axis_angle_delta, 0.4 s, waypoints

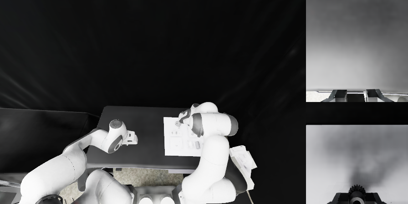R 556 -345 32, 1 -1 -100, -4 -100 1, 15. L 290 230 201, 0 0 -100, 0 -100 0, 21. Camera -77 38 1089, 66 -2 -75, -2 -100 1

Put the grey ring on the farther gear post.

right position: 0.8 1.8 3.4; rotation: 1.00 0.00 -0.02 5.5; gripper: 0.0
left position: 0.0 0.0 0.0; gripper: 2.2
